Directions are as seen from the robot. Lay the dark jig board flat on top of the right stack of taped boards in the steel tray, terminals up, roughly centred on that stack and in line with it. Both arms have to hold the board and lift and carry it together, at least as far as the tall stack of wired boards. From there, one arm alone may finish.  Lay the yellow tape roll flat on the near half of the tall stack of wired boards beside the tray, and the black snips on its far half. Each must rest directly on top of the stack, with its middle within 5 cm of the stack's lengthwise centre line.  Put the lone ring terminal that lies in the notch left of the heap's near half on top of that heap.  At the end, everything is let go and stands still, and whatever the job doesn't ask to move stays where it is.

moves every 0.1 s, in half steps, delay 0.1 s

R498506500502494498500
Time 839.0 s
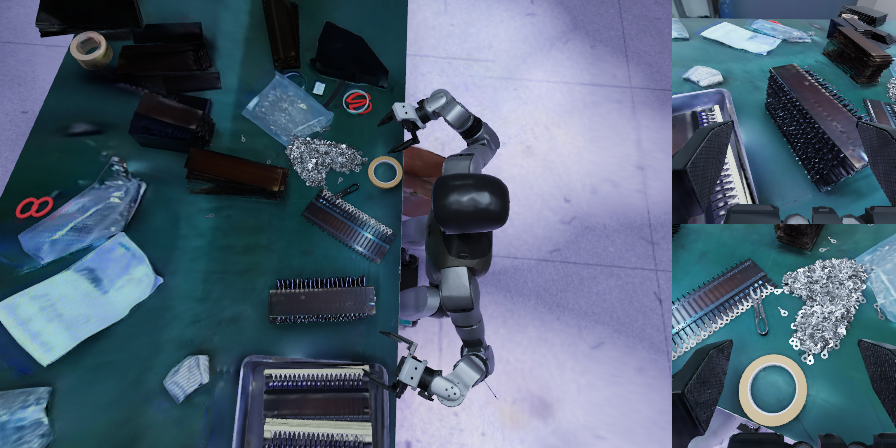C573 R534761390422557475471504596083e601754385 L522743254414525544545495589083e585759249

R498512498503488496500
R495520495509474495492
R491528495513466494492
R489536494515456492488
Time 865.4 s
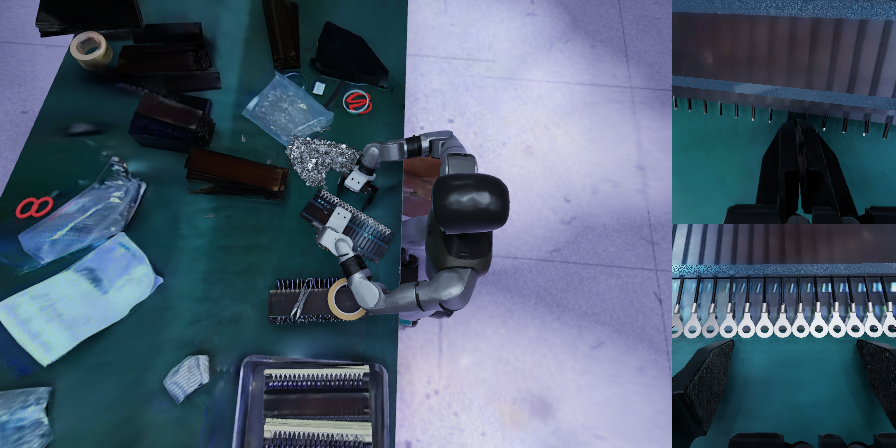C573 R513802358462569439416501554081e576762389 L498803334498595530586517451000e524751284

R497472475489498505500 L540470548519518495500
R499444476487498504500 L540446548523520493500
R500410472485496504500 L540416548529522494500
R490382468485494510500 L535400541533522496500
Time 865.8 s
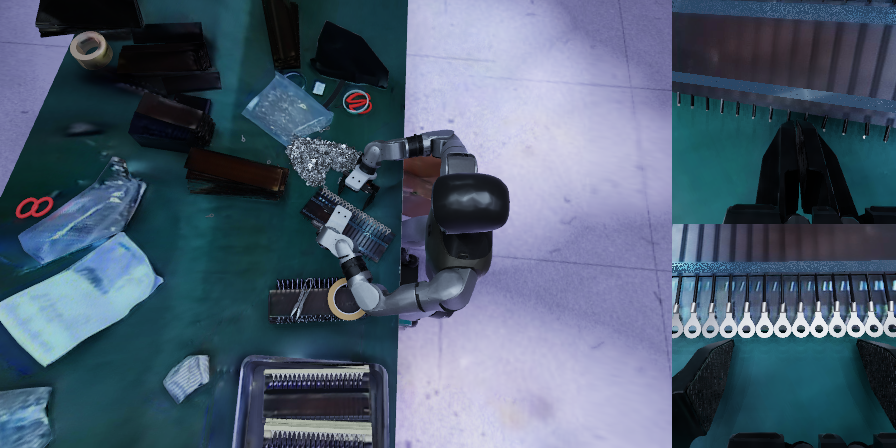C573 R514800359461570440417503556081e576761389 L498799335498594535585520452000e524751282

R488374466484492512500 L535390541533522498500
R488376468485492510500 L537386541534522501500
R490376470485492510500 L538384544530522504500
R494378471487492508500 L541384542525524507500
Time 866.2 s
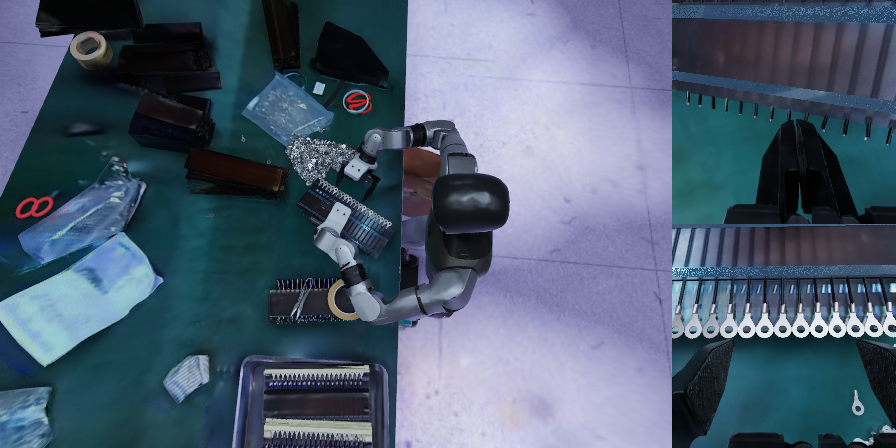C573 R512782358460568438418503557081e574755393 L497784335495588546584529455000e522746277

R496382469489492507500 L541386540521524509500
R498386467489492507500 L545390537519526509500
R496402455489490505500 L544406520517526508500
R495416445489488505500 L544418506515526508500
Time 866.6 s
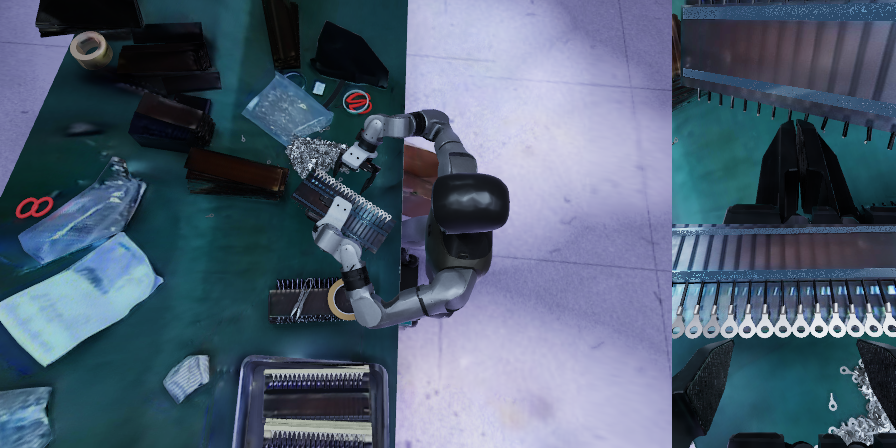C573 R510764357458566438418502557081e567749396 L494767334486584552582539459000e521741274

R496446443492486503500 L542442502513528506500
R501474450494488501500 L543458508512528504500e503480478
R500488454494490499500 L539468509510528503500e505482478
R498490455494490499500 L537472507510526503500
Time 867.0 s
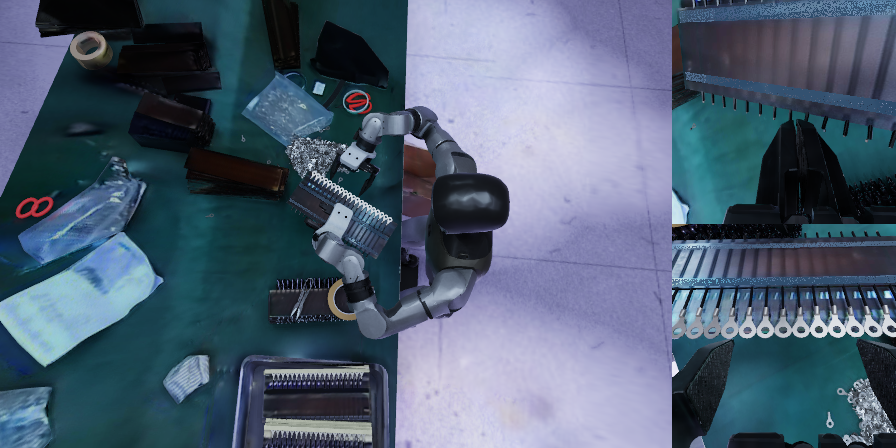C573 R509755351459564435416501554081e559745395 L494760328483582554582542461000e523738268

R498488455494490499500 L533472509510526503500
R499490466496492499500 L534474515510526503500
R499494466496492499500 L533478513510524503500
R497496461496492501500e479494491 L529480508510522503500
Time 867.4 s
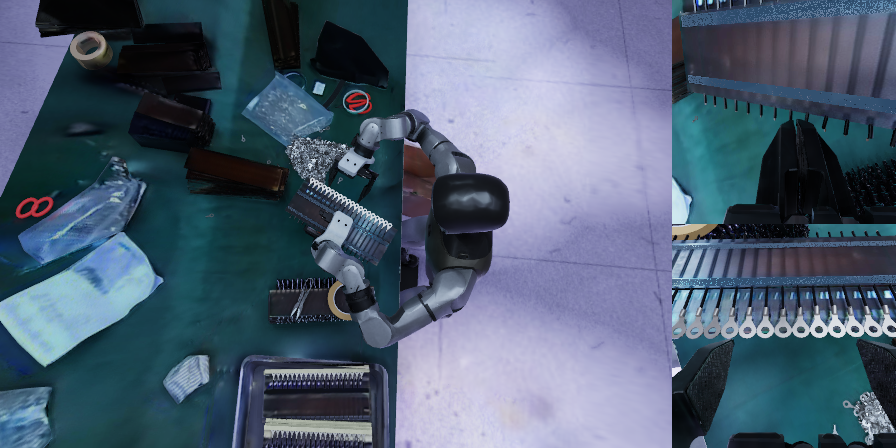C573 R508754347460564434415502553081e554745394 L493759323483582554581543461000e524736264

R496496457496492501500e477494489 L526480502509522505500
R496494455496492501500 L526480502509522505500e511490479
R494492455494492501500 L522482499509520505500e513488478
R494494455496492499500 L522484499508518503500
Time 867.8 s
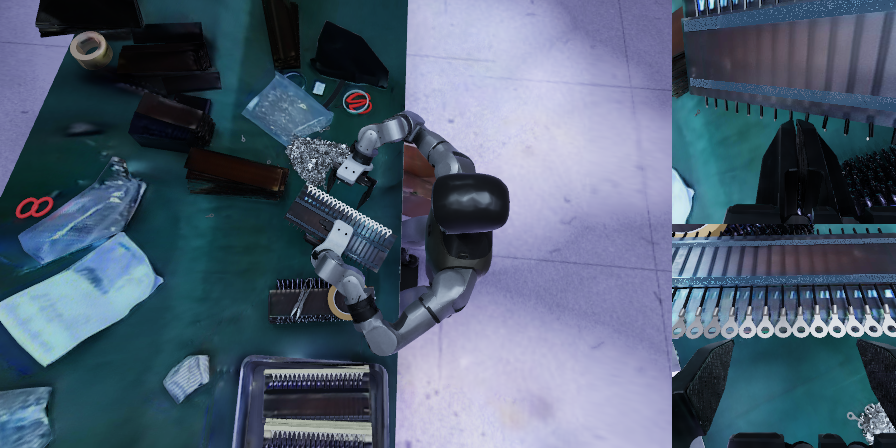C573 R507754341462564434414501551081e550744392 L493758318481581555580545461000e527736259

R495494461496492499500 L522484505508518503500
R493494461496492501500e478494487 L522486505510518503500
R494494459496492501500e480492487 L520484503509516505500
R492492455494492501500 L516482498509516505500
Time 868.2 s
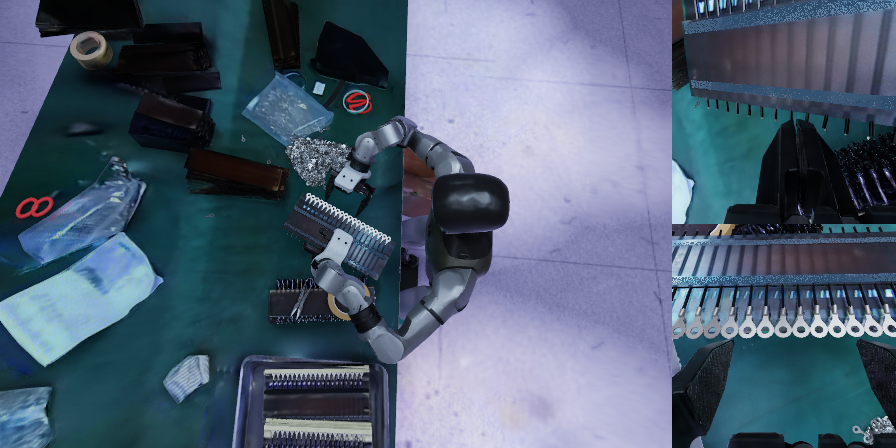C573 R506754336464566434413502550081e546744388 L492759313480581555579546461000e530735255

R488486452493492505500 L513480496509514505500
R490486452494492503500 L515482496509516505500
R492488455496494501500 L515484496510516503500
R495490461496494501500 L518484502510516503500
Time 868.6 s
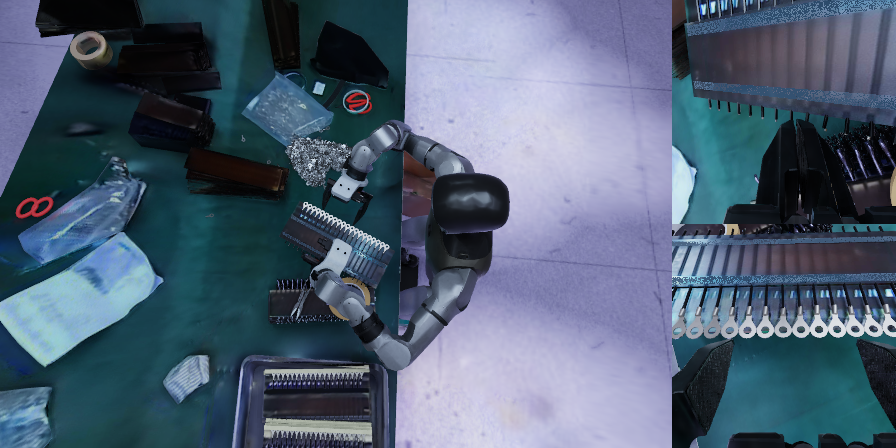C573 R505754331464565433412502548081e542744386 L491758307477580555579548462000e533734252

R495492461496494501500 L516484502510516503500
R494492459496494501500 L514484500509514505500
R492490455496494501500 L513484496509514505500
R492490456496494499500 L512484498509514505500
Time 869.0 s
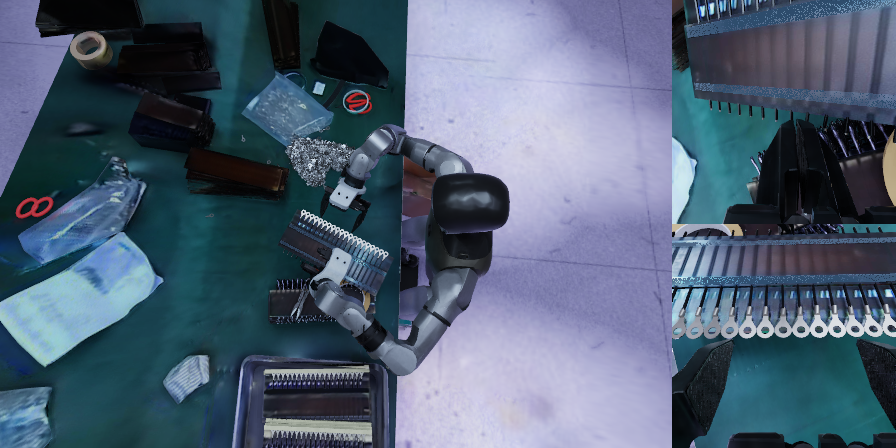C573 R503754326465565432412501547081e539743383 L491758302476580555579549463000e535734249

R492490456496494501500e482484483 L510482497511514506500
R492490456496494501500e484482488 L510482497511514506500
R492488456494494503500 L510482499511512506500
R487480450489494505500 L507482495509510505500
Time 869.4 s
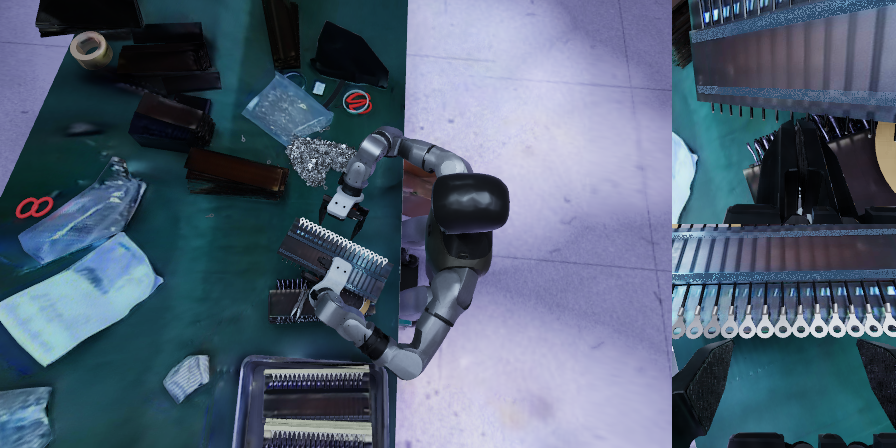C573 R503756321468568434411502545081e536741380 L490759297475579556578551463000e538734247

R487478450489494505500 L507482495509510505500
R487476448489496507500e484480484 L505484493509510505500
R485476445489496507500e486476486 L505484493509510505500
R488476444489494505500 L505484493509510505500
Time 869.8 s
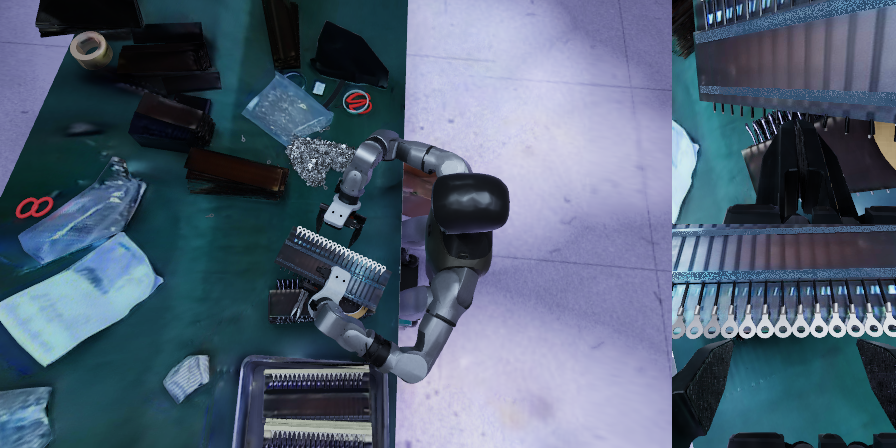C573 R501756316469568434410502544081e534740377 L489759291473578556577552464000e541734245

R488476444487494504500 L505484491509510505500
R489476450487496506500 L506484497509510505500
R489476450487496506500 L506484499511510508500
R487476450489496507500e488480482 L505486497511510508500
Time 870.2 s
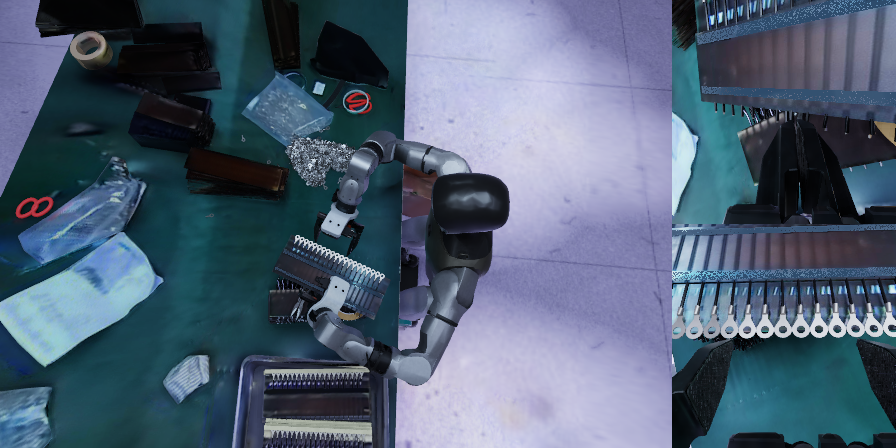C573 R500757312471568433410503542081e532738375 L488759287472578556577553465000e542733244

R485476445489496507500e488478482 L503488494511510508500
R485476445487494506500 L503488496509510507500
R487478448485496506500 L505488497509510507500
R489476450487496508500 L504486499509510507500
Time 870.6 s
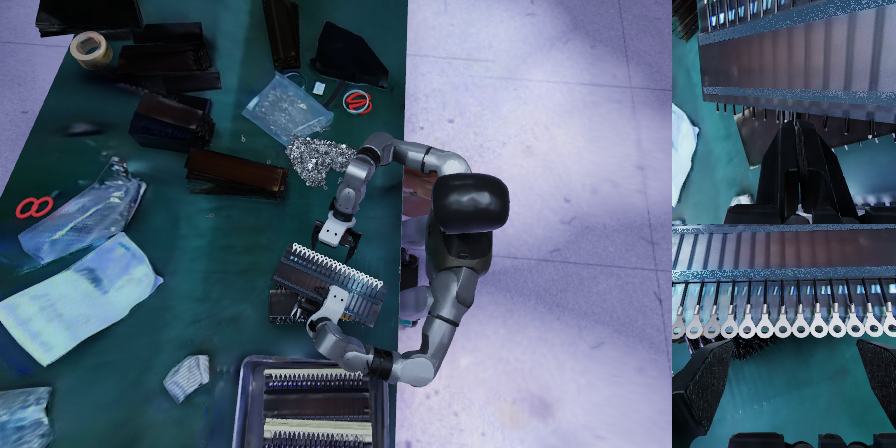C573 R499758306472569433409503541081e530736372 L487760281470577556577555467000e544734244

R488472458487498508500 L505484507509510505500
R489472462487496508500 L505486511509510505500
R489474462487496508500 L507490511509510505500
R489476460486496510500 L505492509509510507500
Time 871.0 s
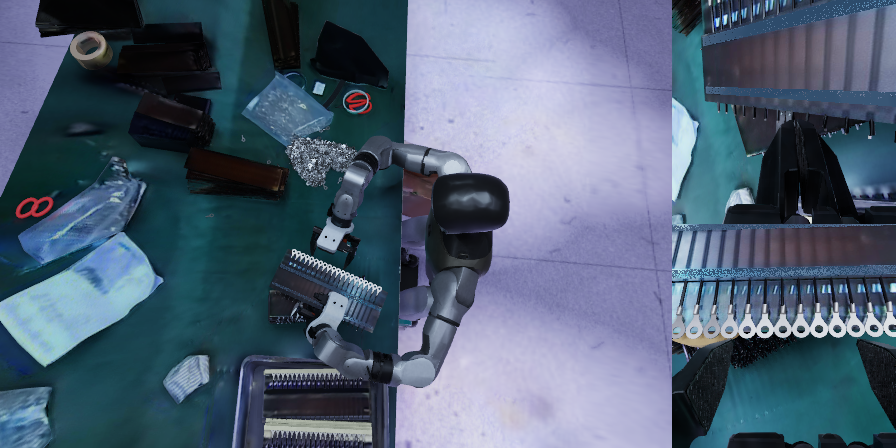C573 R498759303473569433409504540081e529736369 L487761278469577556577555467000e544734243

R489474460486498510500 L505492511509510507500
R487472462486498510500 L505490511509510507500
R489472462487498508500 L505492511509510507500
R489472462487496508500 L504490513509510507500
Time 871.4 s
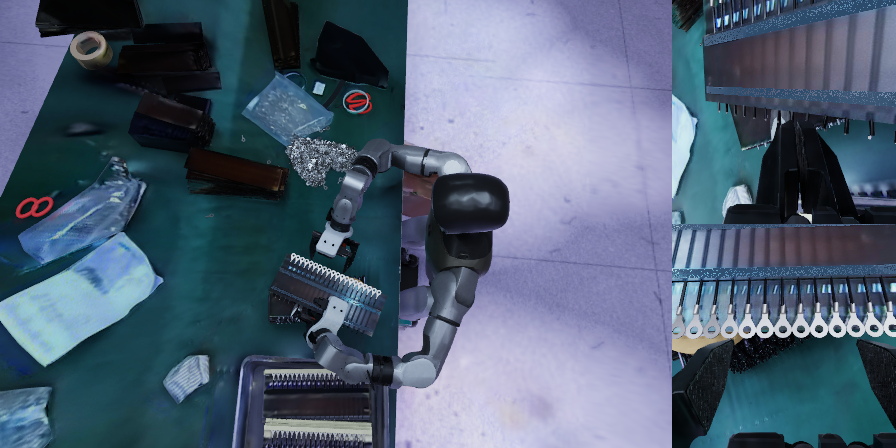C573 R498761301473569433408504540081e529737368 L487762276468576556577556468000e545734243

R489470464486496510500 L504490513507510505500
R488468466486496510500 L504490515507510505500
R490468466486498510500 L506494517507512505500
R492472469486498510500 L505496519507512505500
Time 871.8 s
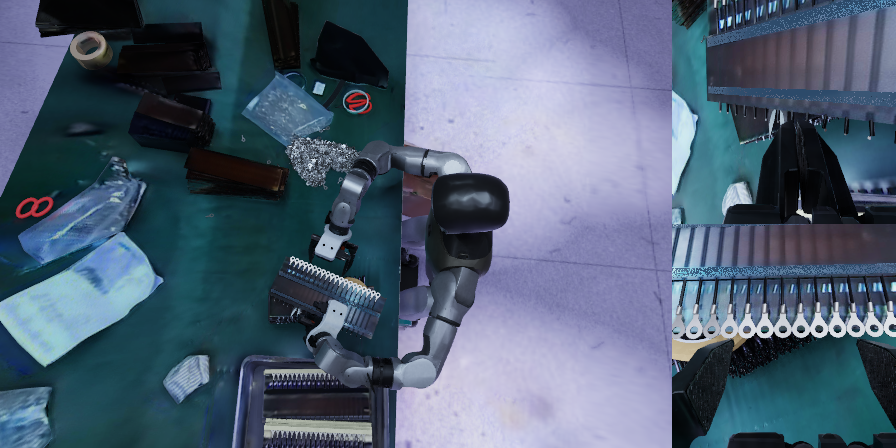C573 R497762300474569433408504539081e529737366 L486763274467575557576557469000e545735243

R492472469486498510500 L507498519507512505500
R492474469486498510500 L507500519505510505500e502498500
R492474469486496510500 L507500519505510505500
R492474469485496510500 L507500519506510503500
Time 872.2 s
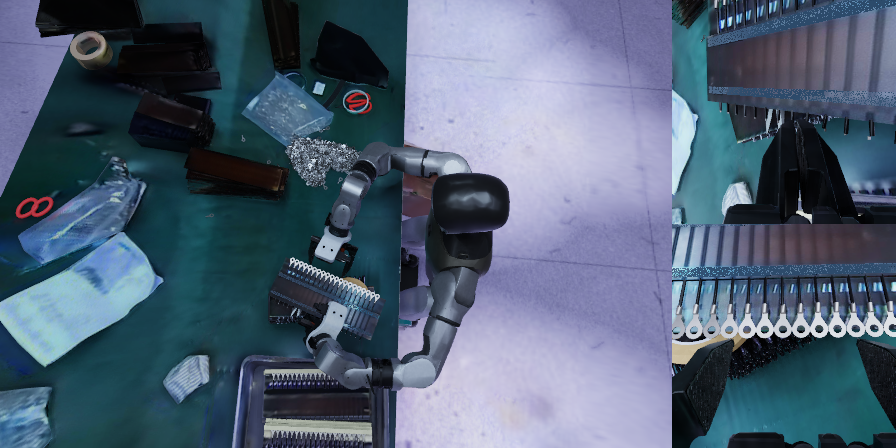C573 R497764299474570433408503540081e528737366 L486764274466575557576557469000e545735243

R492474469485496508500 L507498519508512503500
R492472469485498508500 L507496519507512505500
R494470471487498508500 L507496521508512503500
R494468471487498508500 L509496523506510503500
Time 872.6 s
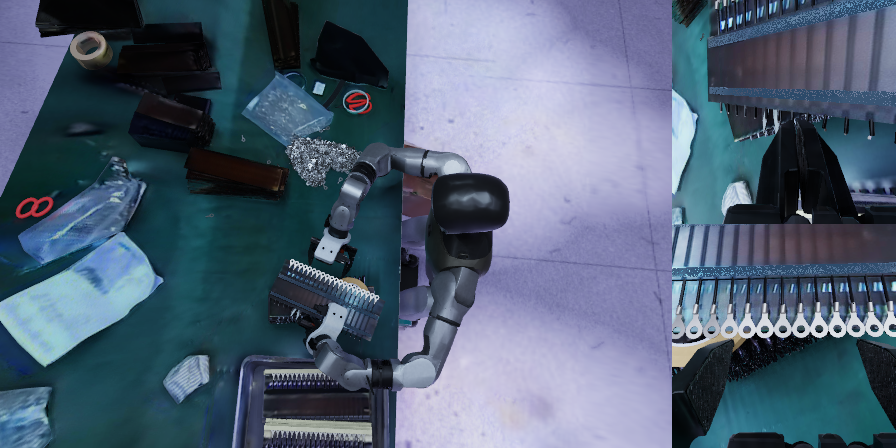C573 R497765299474569433408503539081e529738366 L486765273466575557575558469000e545735243

R494468471487498508500 L509496521506510503500
R494468471485498508500 L509496523506510501500
R496466471485496508500 L509496523506510501500
R496466471485496508500 L511496522506510501500
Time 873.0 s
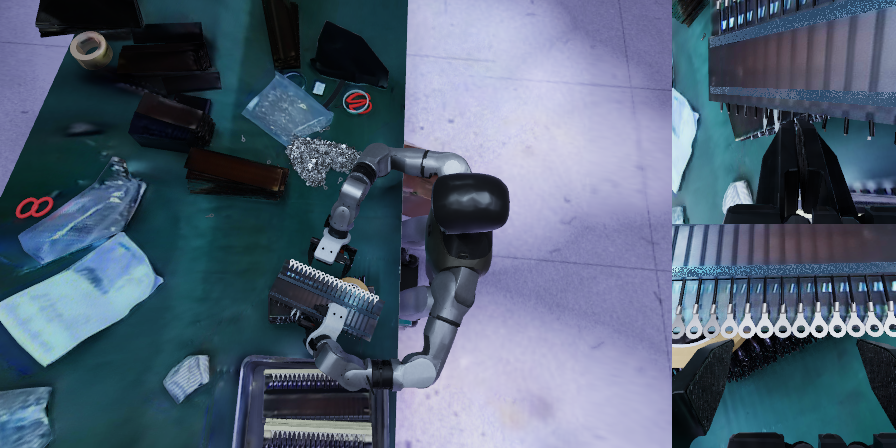C573 R497765298474569433408503540081e529738366 L486765273465574557575559469000e545735243

R494466473487496508500 L511496524506512501500
R494466473486498510500 L511496524506512501500
R494468473486498510500 L509496521506510501500
R496466471485498508500 L511496524506510501500
R496466471485498508500 L511496524506512501500
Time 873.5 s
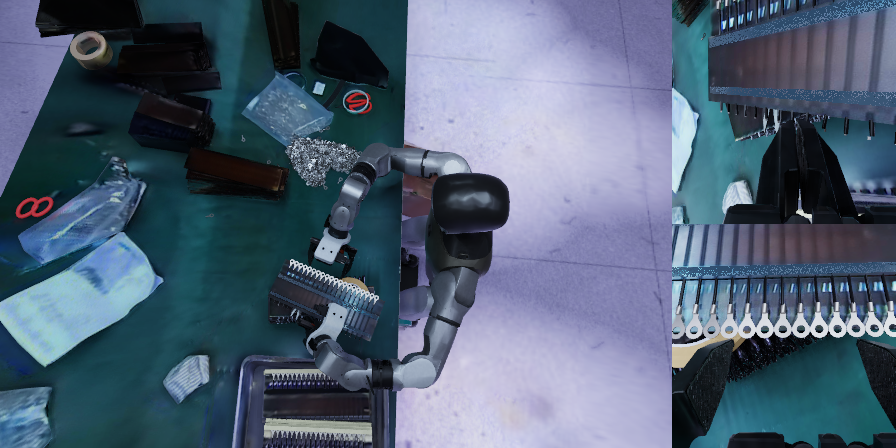C573 R497765298474569433408503539081e529738366 L486765273465574557575559469000e545735243

R496466471485498508500 L511496524506512501500
R505480497497498504500 L500496500499512504500
R513494520508498499500 L491498479495512505500
R522484531506496499500 L488486468495508505500
